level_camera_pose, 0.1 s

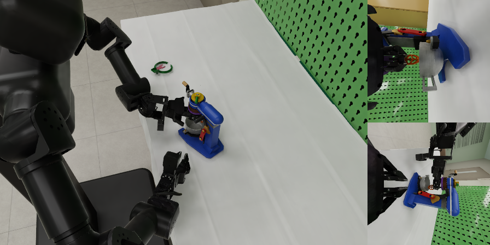R -3 975 592, 31 32 89, 94 0 -33, 15. L 71 921 762, 98 20 -1, 1 0 100, 17. Camera 1050, 0 79 61, 100 0 0
R499744398531532589594500467015 L518730440598520499501500600017

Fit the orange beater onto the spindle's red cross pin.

R499744398531532589594500467016 L518730440598520509490501600004
